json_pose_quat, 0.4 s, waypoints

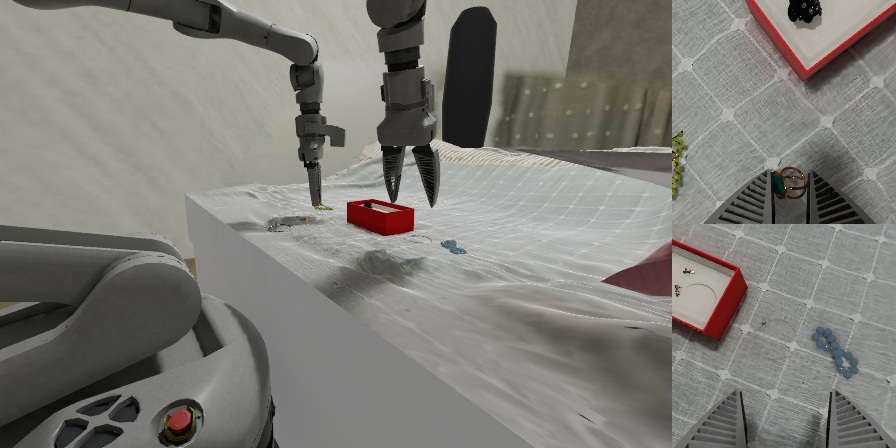R 609 -202 114, 27 10 -96, 35 -94 0, 73. L 598 162 58, 5 -1 -100, -67 -74 -2, 28. Camera 119 -655 221, 54 81 -24, 83 -56 0
{"right": {"position": [0.609, -0.202, 0.114], "rotation": [0.024, -0.973, -0.177, -0.146], "gripper": 0.073}, "left": {"position": [0.598, 0.162, 0.058], "rotation": [0.002, -0.933, 0.358, -0.026], "gripper": 0.028}}

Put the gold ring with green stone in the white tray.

{"right": {"rotation": [0.025, -0.973, -0.177, -0.146]}, "left": {"position": [0.660, 0.029, 0.098], "rotation": [0.017, -0.891, 0.424, -0.159], "gripper": 0.000}}
